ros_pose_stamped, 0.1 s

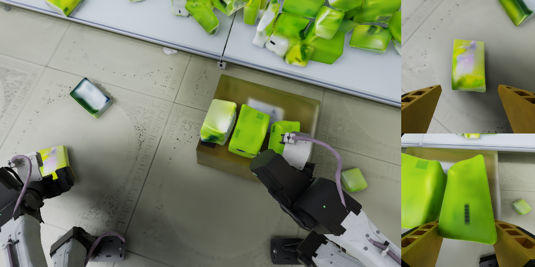R 221 -207 219, 60 -13 -79, -20 -98 1, 69. L 194 441 81, 52 18 -83, 34 -94 0, 93. Camera 64 -10 891, 32 1 -95, 1 -100 0
right_pose: {position: {x: 0.2214, y: -0.2071, z: 0.2189}, orientation: {x: 0.941, y: -0.096, z: 0.323, w: 0.039}}
right_gripper: {position: 0.0692}
left_pose: {position: {x: 0.1936, y: 0.4410, z: 0.0808}, orientation: {x: -0.943, y: -0.165, z: -0.285, w: 0.048}}
left_gripper: {position: 0.0931}

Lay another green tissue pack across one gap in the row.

right_pose: {position: {x: 0.2216, y: -0.2069, z: 0.2137}, orientation: {x: 0.941, y: -0.096, z: 0.323, w: 0.038}}
right_gripper: {position: 0.0345}
left_pose: {position: {x: 0.1948, y: 0.4429, z: 0.0659}, orientation: {x: -0.945, y: -0.154, z: -0.284, w: 0.050}}
left_gripper: {position: 0.0940}
